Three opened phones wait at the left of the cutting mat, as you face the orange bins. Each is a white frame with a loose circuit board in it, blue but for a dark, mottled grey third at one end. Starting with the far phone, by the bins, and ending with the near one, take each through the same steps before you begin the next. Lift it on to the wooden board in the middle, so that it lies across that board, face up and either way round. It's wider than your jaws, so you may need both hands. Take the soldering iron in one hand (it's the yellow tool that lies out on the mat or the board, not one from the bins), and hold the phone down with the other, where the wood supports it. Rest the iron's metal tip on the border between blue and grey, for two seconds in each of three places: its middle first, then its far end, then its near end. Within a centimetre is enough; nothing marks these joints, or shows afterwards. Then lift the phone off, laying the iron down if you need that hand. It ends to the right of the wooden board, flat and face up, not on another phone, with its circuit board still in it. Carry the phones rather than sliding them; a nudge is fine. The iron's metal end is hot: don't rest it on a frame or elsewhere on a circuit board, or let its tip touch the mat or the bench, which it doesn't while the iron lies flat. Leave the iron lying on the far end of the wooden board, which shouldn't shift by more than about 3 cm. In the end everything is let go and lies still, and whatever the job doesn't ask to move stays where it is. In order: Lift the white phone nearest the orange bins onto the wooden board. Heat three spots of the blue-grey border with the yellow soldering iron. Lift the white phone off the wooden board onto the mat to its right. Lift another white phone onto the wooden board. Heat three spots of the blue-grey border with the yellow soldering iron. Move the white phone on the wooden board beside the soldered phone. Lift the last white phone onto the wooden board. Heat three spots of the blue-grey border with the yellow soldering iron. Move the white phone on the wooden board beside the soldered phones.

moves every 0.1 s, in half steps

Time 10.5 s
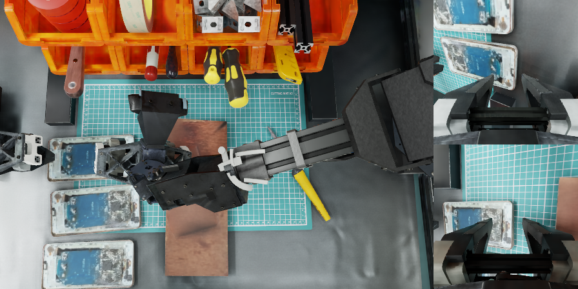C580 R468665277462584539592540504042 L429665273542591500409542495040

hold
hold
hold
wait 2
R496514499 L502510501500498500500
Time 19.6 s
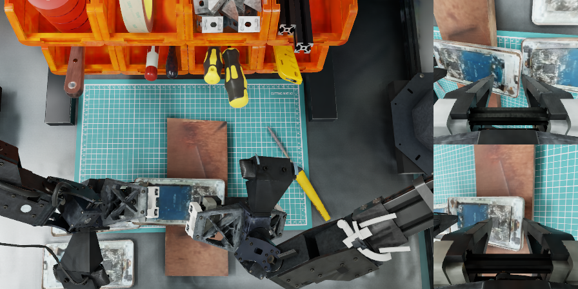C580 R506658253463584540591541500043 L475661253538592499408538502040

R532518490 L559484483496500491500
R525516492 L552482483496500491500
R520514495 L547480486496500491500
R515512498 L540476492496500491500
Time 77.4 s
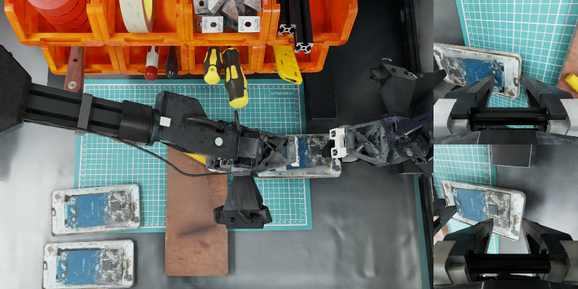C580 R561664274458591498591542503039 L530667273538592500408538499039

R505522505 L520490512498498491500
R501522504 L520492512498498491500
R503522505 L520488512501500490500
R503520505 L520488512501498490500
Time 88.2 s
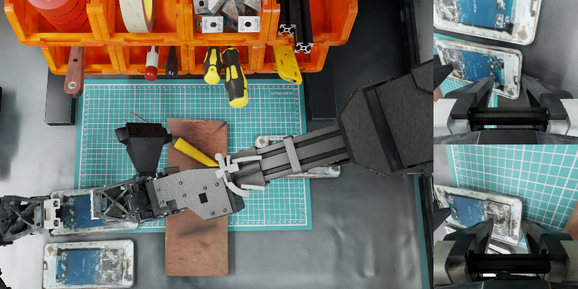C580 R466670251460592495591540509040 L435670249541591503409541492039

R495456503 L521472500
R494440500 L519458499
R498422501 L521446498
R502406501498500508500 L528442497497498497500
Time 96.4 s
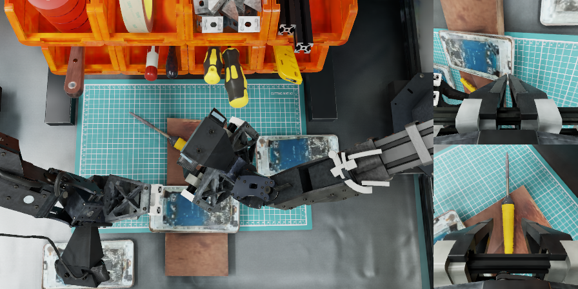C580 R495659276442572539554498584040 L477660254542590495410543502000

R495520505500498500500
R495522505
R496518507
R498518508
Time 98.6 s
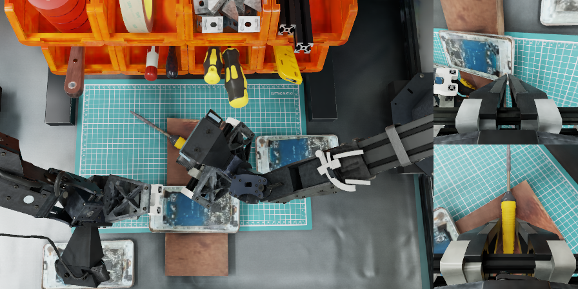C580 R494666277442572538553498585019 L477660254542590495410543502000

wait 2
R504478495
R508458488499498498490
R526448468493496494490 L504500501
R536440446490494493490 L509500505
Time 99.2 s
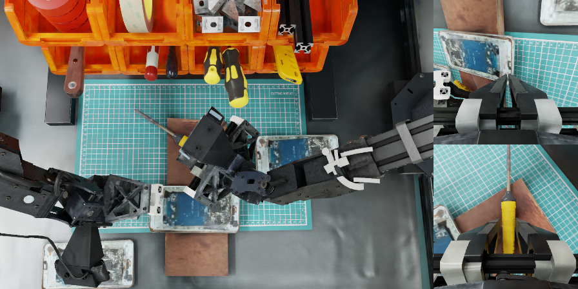C580 R497662276446575537554497584019 L477660254542590495409542502000

R541448437488494490490 L509500505
R548456430489492489490 L513498506
R553458430487492486490 L515498504
R552458433487492486490 L516498502
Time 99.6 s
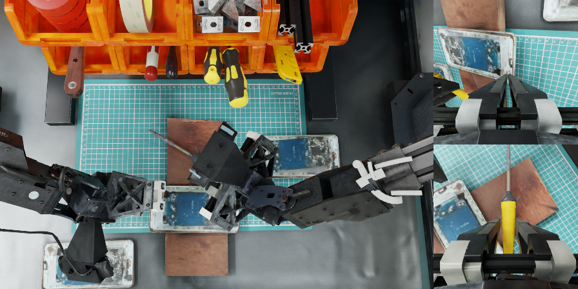C580 R506657266453582531551497586019 L478660255542591495409542502000

R553460430487492486490 L516496502
R553458428487492486490 L517498505
R549456429487492488490 L518498503
R548456426487492486490 L519500507
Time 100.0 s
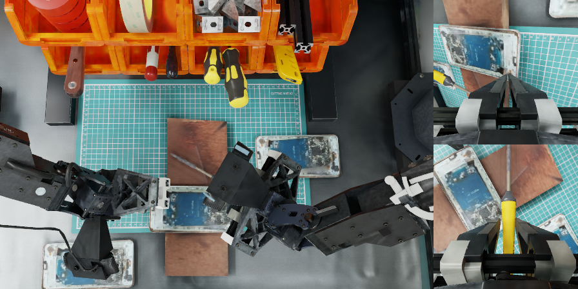C580 R515653257462589525549496587019 L480660256542591495409542502000

R548454424485492486490 L523498506498502499500
R542460433487492488490 L521500506
R537462436487490488490 L523502506
R531464440487490488490 L527502508
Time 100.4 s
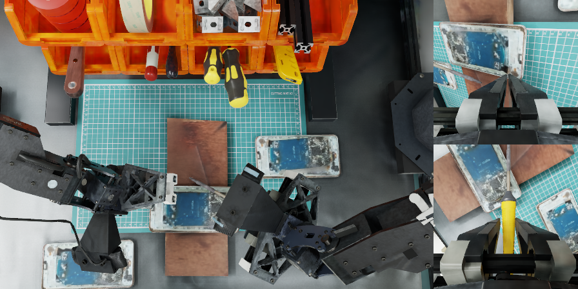C580 R523649247472594519547496588019 L482661258541591494409541502000

R528466445489492489490 L527502508
R522468452490492493490 L523502506
R518472459491492495490 L520502503
R515474463492494498490 L518504503499502498500
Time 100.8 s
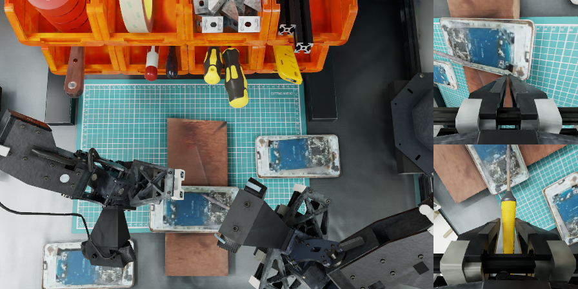C580 R527647242479597514545496589019 L485662259541591494409541502000

R512476466494494498490 L518504501
R511480470494494498490 L518502503
R509482474494492498490 L516502502
R506486479496494501490 L513506499
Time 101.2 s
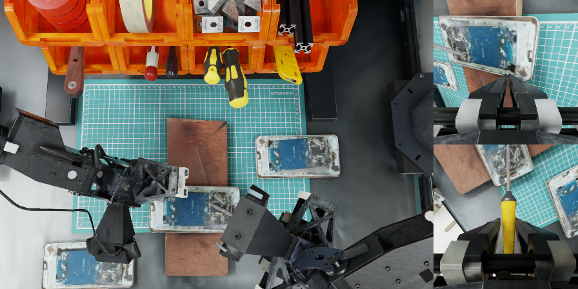C580 R528645239482598512544497590019 L486664260541591494409541502000

R501488482497494503490 L511510499
R500490484497494503490 L509510498
R500490485497494503490 L507508498
R500492485497496503490 L504506499
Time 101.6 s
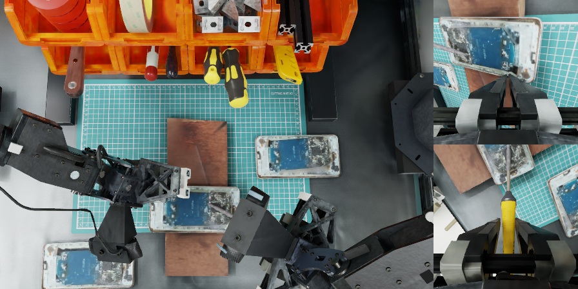C580 R529645238483598512544497590019 L487664260542590493410543503000

R500490485499496504490 L502508499
R498490485497496503490 L502506499
R499492489499496504490 L500508500
R499496496 L501508498
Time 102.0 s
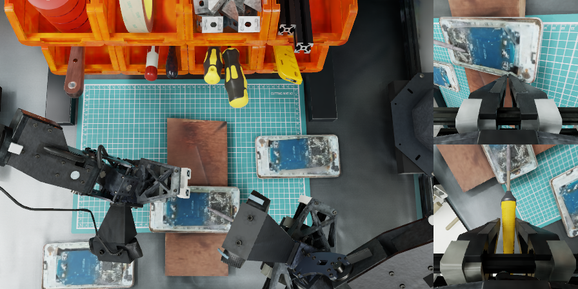C580 R529645237482598511543498590019 L487664260543590493410543503000

R499494496 L502506501
R501494498 L500508500
R498496499 L501508498
L500508500
L501508498
L500508500
L500508500
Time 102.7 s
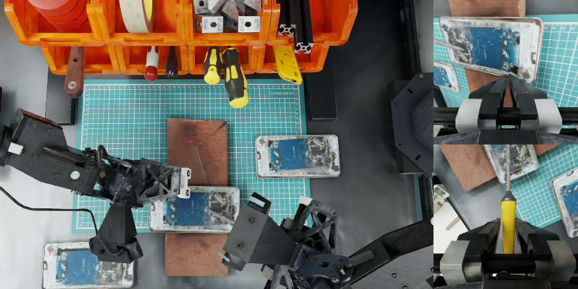C580 R529644237481598511542498591019 L487664260543590493410543503000

L501506498
L500508500
L500508500
R500502500 L501508498
R501508498 L500508500
R501510498 L501506498
R502514499 L501508498
R504518499 L500508500
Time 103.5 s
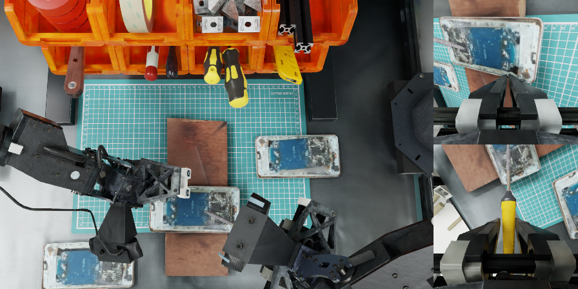C580 R528644236479597510542500591019 L487664260543590493410543503000

R506520502 L502506501
R508524502 L501506498
R508526502 L501508498
R510526503 L500508500
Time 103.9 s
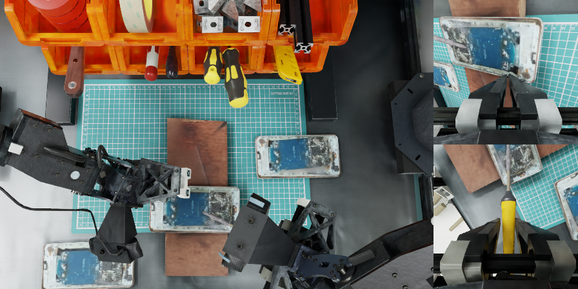C580 R527645236478597509542501591019 L487664260543590493410543503000

R512526503 L501506498
R511526505 L500506500
R512526503504500495490 L501506498
R512524503504500495490 L500506500
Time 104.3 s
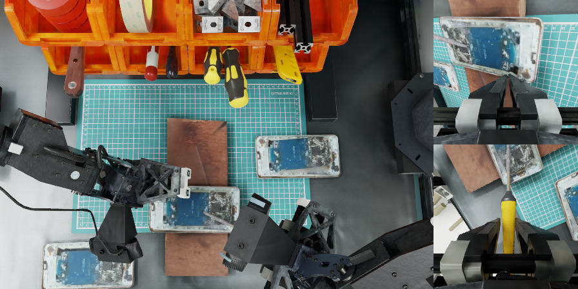C580 R528645236478597509542501591019 L487664260543590493410543503000

R511524505504500495490 L501506498
R510522503 L501506498
R509522505 L500508500
R508518502 L501506498
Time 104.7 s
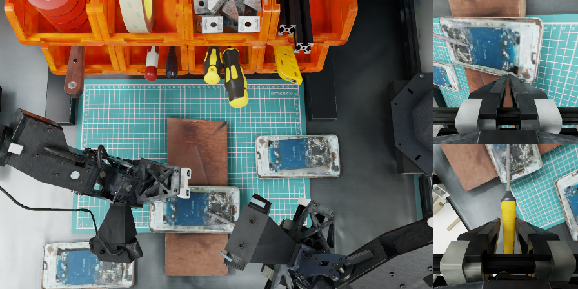C580 R529647236480597510542499591019 L487664260543590493410543503000

R504510501 L502506501
R504508501 L502506499
R502504501 L500506500
R501504502 L502506499
R502504501 L501508498
L500508500
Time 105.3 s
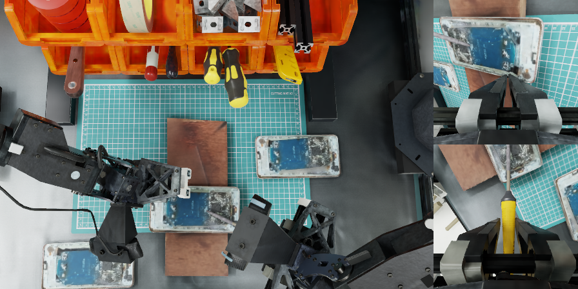C580 R529648236480597510541499591019 L487664260543590493410543503000

L500506500
L500508500
L500508500
R502502501 L501506498
L500508500
R502502501 L500508500
L500508500
L500506500
L500506500
L500508500
L500508500
L500506500
L500506500
L501506498
L500508500
L500508500
L500508500
R501492498 L500508500
R500484500 L500508500
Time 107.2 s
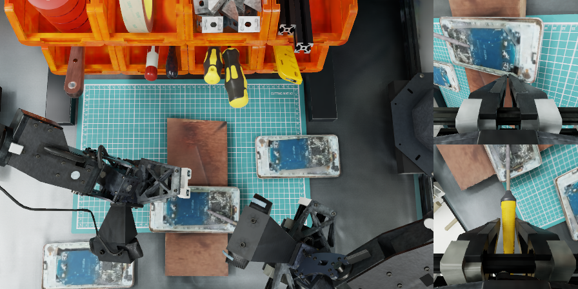C580 R530649236481598511542498591019 L487664260543590493410543503000

R498482514 L500506500
R495480524 L500508500
R494478521 L500506500
R493484525 L500508500
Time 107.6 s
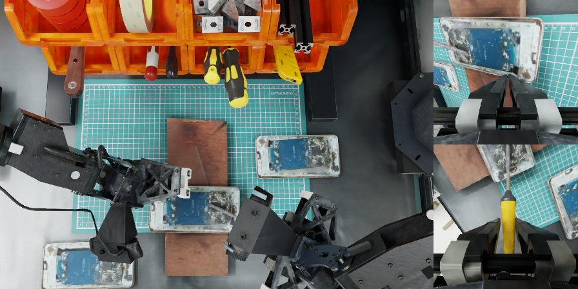C580 R530648239482598511542497591019 L487664260543590493410543503000

R495488526 L500506500
R494486521 L500506500
R496492515 L500508500
R494494507 L500508500
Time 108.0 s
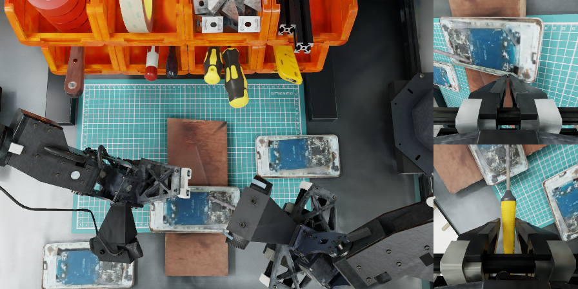C580 R530648242482598511542497591019 L487664260543590493410543503000

R495496503 L500508500
R495496503 L500508500
R495498503 L500506500
R495498503 L500508500
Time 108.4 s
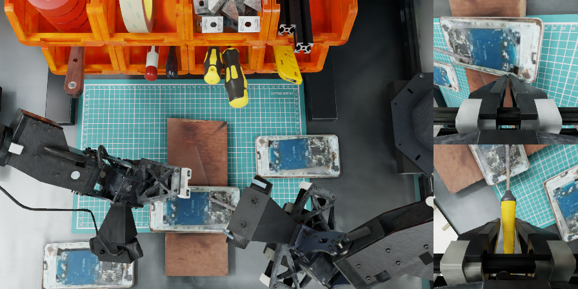C580 R530649242481598511542498591019 L487664260543590493410543503000

R495498503 L500506500
R496500505 L500508500
R496500505 L500508500
R496498505 L500506500
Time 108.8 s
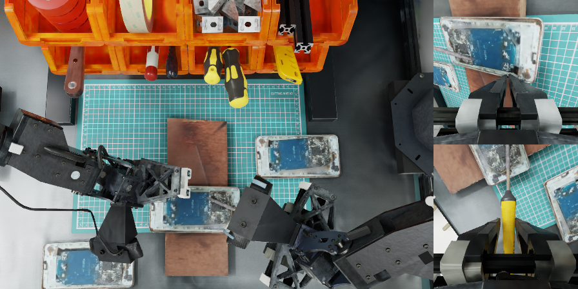C580 R530649242481598510542498591019 L487664260543590493410543503000

R497498503 L500506500
R497498503 L500506500
R496498505 L500506500
R497498503 L500508500
R497498503 L500508500
R499498504 L500508500
L500508500
R499498502 L501504498
L500506500
R500498500 L500508500
L500506500
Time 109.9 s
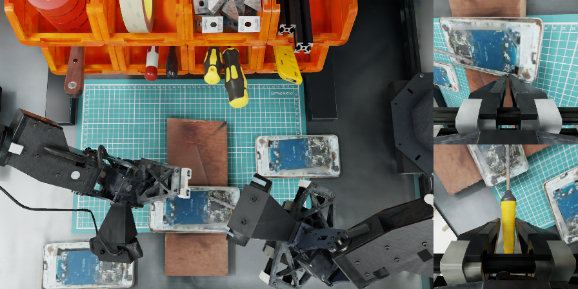C580 R530650243481598511542498591019 L487664260543590493410543503000

L500508500
L500506500
L500506500
R501500498 L500508500
L500508500
R500502500 L500508500
R502502501 L500508500
L500508500
R502502499 L500508500
L500508500
L500508500
L500508500
L500508500
L500508500
L500508500
L500508500
L499508498
R501492498 L500508500
R501482498 L500508500
R497482474 L500508500
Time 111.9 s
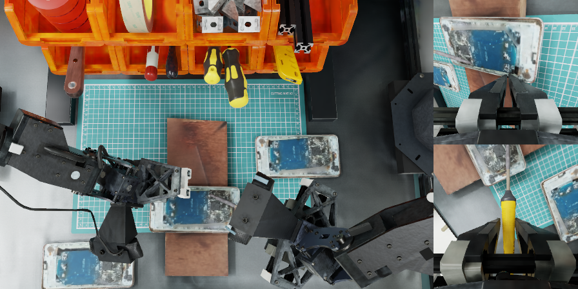C580 R531649243481598511542498591019 L487664260543590493410543503000

R493482452 L499508498
R495488451 L500508500
R496498455 L500508500
R492502460 L500508500
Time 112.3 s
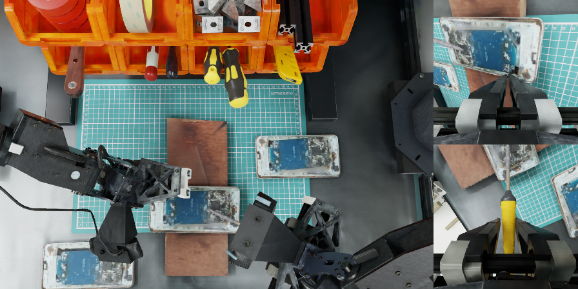C580 R530647236480597511542499591019 L487664260543590493410543503000

R491504464 L500506500
R494504469 L500508500
R495506480 L500506500
R497510489 L500506500
